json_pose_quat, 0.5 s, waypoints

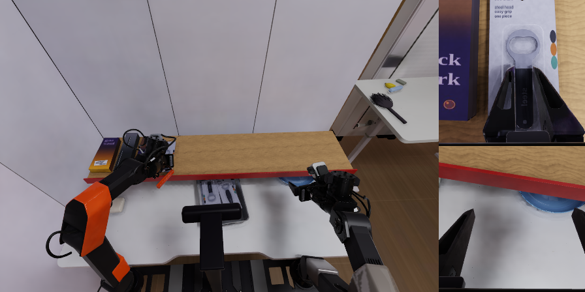R 245 -321 205, 81 12 -57, 15 -99 1, 92. L 399 196 178, 72 -1 -69, -1 -100 1, 17. Camera -106 -14 840, 64 -2 -77, -5 -100 -1
{"right": {"position": [0.245, -0.321, 0.205], "rotation": [0.034, -0.883, -0.069, -0.463], "gripper": 0.092}, "left": {"position": [0.399, 0.196, 0.178], "rotation": [0.005, 0.919, -0.002, 0.393], "gripper": 0.017}}

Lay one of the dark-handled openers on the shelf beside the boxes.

{"right": {"rotation": [0.034, -0.882, -0.069, -0.465], "gripper": 0.093}, "left": {"position": [0.399, 0.198, 0.162], "rotation": [0.003, 0.920, -0.003, 0.391], "gripper": 0.032}}
